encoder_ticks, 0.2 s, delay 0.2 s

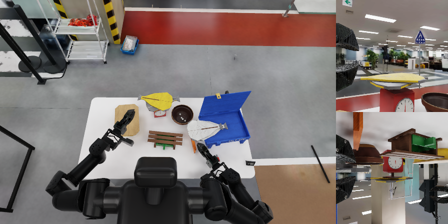R joints 25 -51 12 -93 60 -18 -39, 386 -264 107, 83 56 0, 0 0 100, 27. L joints -9 54 -34 -108 -43 5 10, 560 168 238, 87 -50 1, 0 -1 -100, 25. Camera -88 -32 1374, 49 -2 -87, 0 -100 2
2332,1473,2182,988,2730,1849,1607,27,1948,2658,1665,820,1558,2103,2166,25

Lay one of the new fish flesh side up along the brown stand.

2258,1506,2213,1004,2736,1846,1655,28,1948,2658,1665,820,1558,2103,2166,26
